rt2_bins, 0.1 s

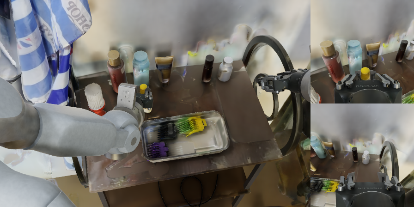R 495 -167 261, 68 12 -72, 18 -98 0, 58. L 590 153 134, 80 -26 -54, -31 -95 0, 23. Camera -10 184 957, 55 -6 -84, -11 -99 0

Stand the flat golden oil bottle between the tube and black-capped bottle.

0 128 128 128 128 128 128 108 130 127 127 128 128 131 226
